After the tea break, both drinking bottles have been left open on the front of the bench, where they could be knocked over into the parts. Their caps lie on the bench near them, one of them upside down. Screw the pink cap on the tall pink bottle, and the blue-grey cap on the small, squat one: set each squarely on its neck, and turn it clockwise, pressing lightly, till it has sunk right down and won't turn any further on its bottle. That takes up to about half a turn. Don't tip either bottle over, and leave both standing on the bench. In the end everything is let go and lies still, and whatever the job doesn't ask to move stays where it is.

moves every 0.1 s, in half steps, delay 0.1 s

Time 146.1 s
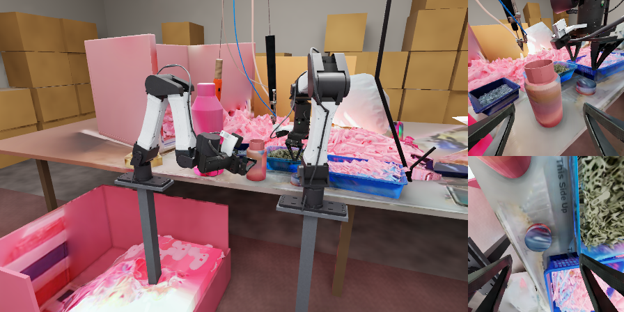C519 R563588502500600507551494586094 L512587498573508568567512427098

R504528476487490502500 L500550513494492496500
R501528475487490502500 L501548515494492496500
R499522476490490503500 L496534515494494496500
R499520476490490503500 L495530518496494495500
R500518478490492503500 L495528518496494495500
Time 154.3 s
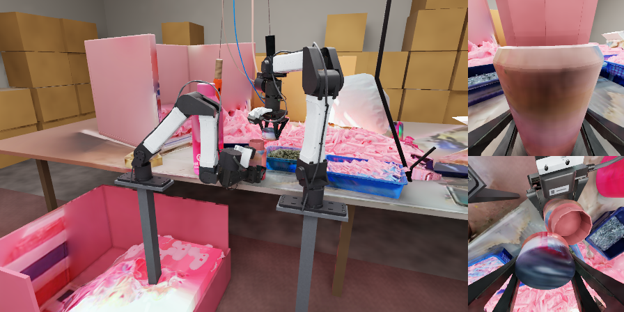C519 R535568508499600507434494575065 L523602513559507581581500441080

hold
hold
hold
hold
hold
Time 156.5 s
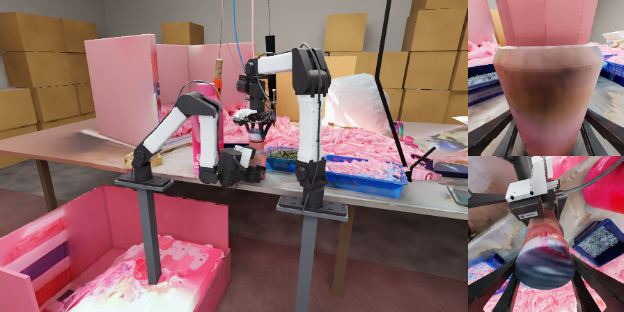C519 R523571511501600506433497574065 L523602513558507581581500441080

R496522502499500503500
R498524501495498503500
R496526502492500502500
R496526500487498502500
R496524500488498503500
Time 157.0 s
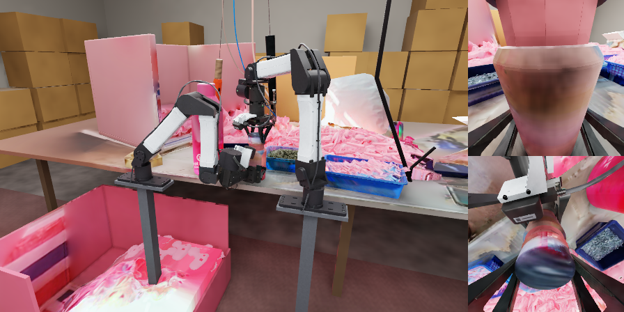C519 R522575511503600504433499575065 L523602513558507581581500442080

R497520499491498504500
R499518498494498505500
R498518496495498503500
R498516496
R500514496496508502500
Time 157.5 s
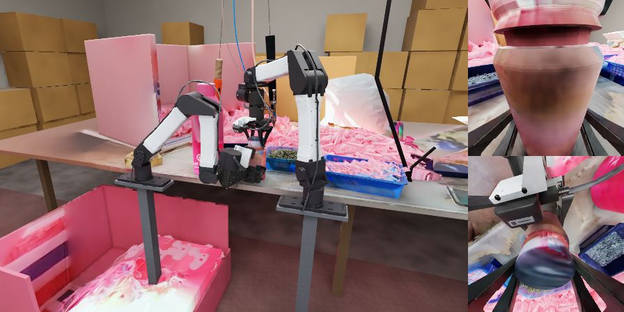C519 R523578511502600501434501575065 L522602513558507581581500442080

R498512496496518502500
R498514496496562502500
R500514496497606504500
R500516496499638503500
R498516496499656503500
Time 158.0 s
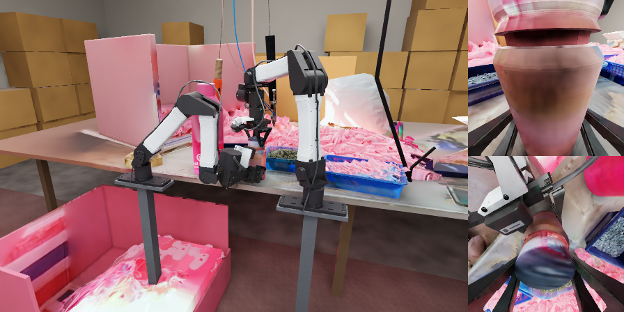C519 R523578511502600501465500594065 L522602513558507581581500442080

R498516496499664503500
R498516496499668503500
R499516498499670503500
R499516498499672503500
R499514498499674503500
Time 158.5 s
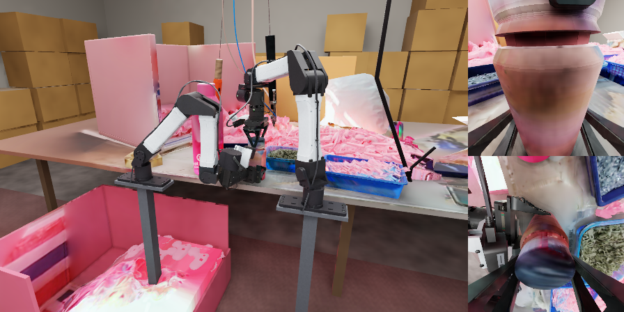C519 R522579510502600501558498581065 L522602513558507581581500442080

R499508498501672502500
R501504497501670502500
R501504497501670502500
R501502497501670502500
R501502497501670502500
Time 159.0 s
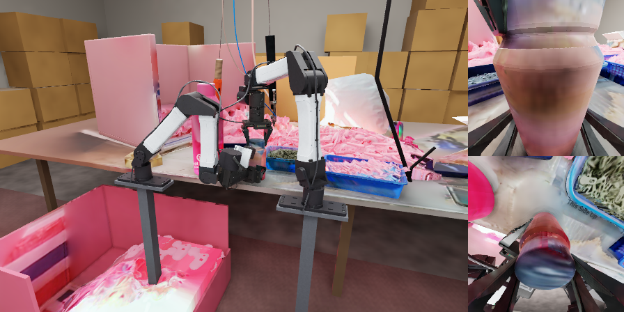C519 R522580510501600500600499503065 L522602513558507581581500442080

R501502497500672500500
R501502497500672500500
R503502496500650500500
R504502498500630500500
R504502498500592500500
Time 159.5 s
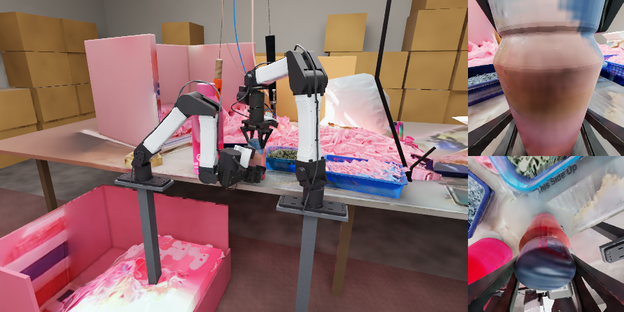C519 R521580510502600500562499421066 L522602512560507580580499440080

R501500497500572500508
R499500498500550500500
R500500500500532500500
R503500501500516500500
R503500501500508500500
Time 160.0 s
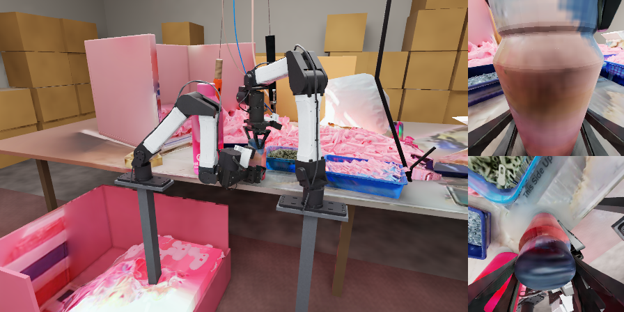C519 R521580510502600499536499407065 L522602512559507581581500441080

hold
hold
R500500500500500500530 L500498500499500498520
R500500500500500500530 L500498500499500498520
R500500500500498500516 L500498500499500498518
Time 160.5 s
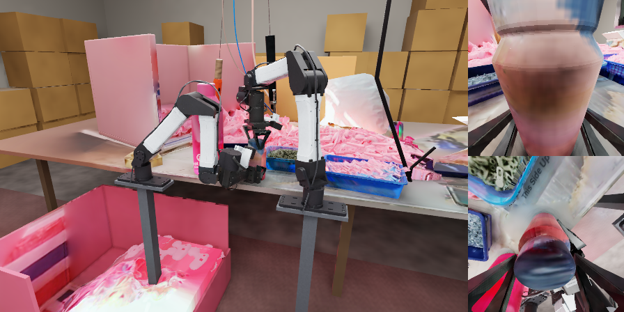C519 R521580510502600499533499406094 L522603512558509581581505441097

L503488501497502488500
L504484500496502487500
L504484500496500487500
R504482498 L497482488497504488500
R509464496503498496500 L488480479497508495500
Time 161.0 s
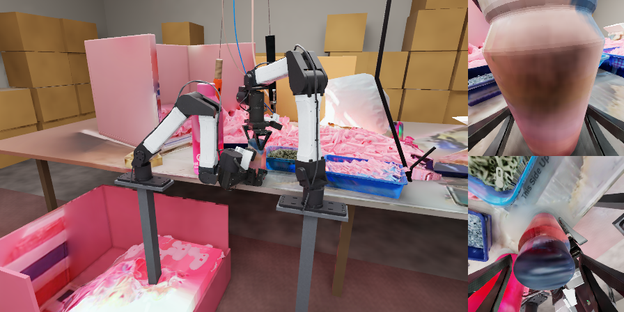C519 R521580510502600499533499406094 L522603512558509581581505441098

R509446496510500497500 L476476465499512498500
R510430497520500499500 L474466455499516498500
R522430485523500498500 L470456448499518498500
R525432474521498498500 L470454452499518498500
R524448477517500498500 L481462465498512496500
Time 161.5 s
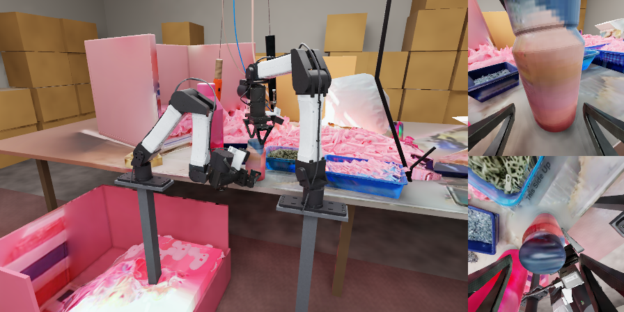C519 R522571509500600507534507406094 L514601506565511576575509435098

R529468473509500496500 L487470473498510496500
R530484470502500495500 L489478478499508498500
R529488468 L486480480500508500500
R526484472 L490478480499508498500
R522486481 L497478486498506496500
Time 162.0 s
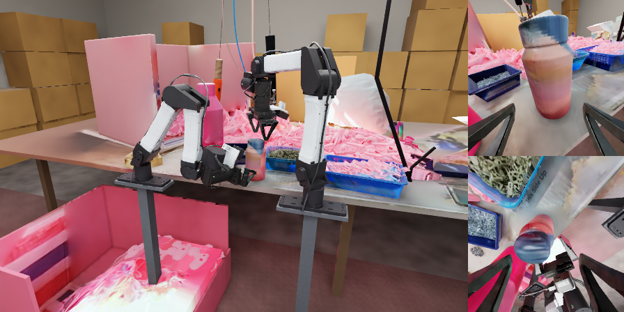C519 R525568504500600510534509406094 L511599502568511572572510431098

R521486483 L498480487498504496500
R521490483 L498480487498504496500
R522488481 L495480485498506496500
R523488480505500497500 L495480485498506496500
R522486481 L496480487498506496500
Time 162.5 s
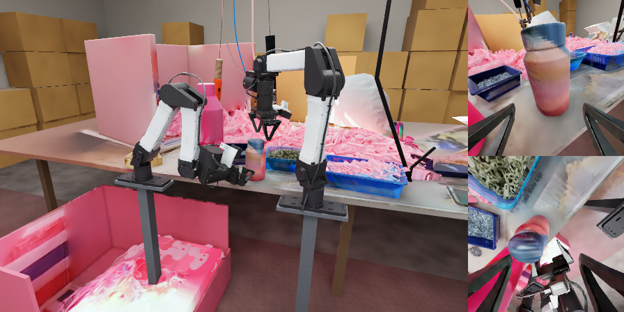C519 R527567501500600510534509406094 L509598501569511571570511430098

R518488487 L499480489498504496500
R514490493 L502482490
R512494497 L505484491
R512494497 L503486492
R512494497 L503484492
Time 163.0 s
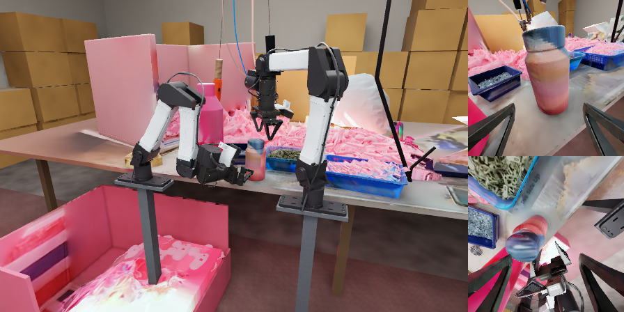C519 R528566500499599510534510407094 L509597501570511571570511429098

R512494497 L504486494
R510494497 L503492496
R508494498
R504496498
hold
